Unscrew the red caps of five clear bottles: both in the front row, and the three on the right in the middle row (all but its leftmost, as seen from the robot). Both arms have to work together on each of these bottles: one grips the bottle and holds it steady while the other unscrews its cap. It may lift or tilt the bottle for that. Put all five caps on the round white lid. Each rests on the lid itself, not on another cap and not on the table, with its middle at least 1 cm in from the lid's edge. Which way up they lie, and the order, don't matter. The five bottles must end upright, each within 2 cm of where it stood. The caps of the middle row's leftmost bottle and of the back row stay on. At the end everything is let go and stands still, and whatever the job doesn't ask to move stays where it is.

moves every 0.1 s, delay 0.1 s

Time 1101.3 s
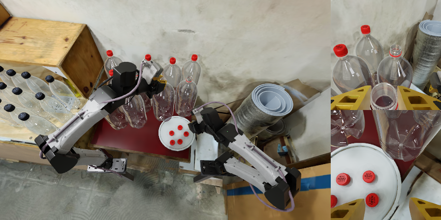C562 R536693334466576556586500552043 L497629355578532554557502418025

L503513498497502499500
L503513498497502500500
L502514498496502500500
L502511498497501500500
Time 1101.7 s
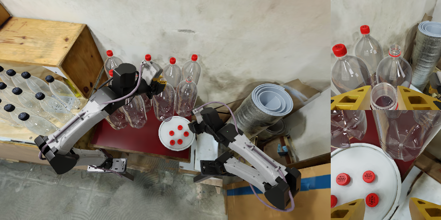C562 R536693334466576556586500552043 L497630355578531554556501417025

L502507499
L501502499
hold
hold
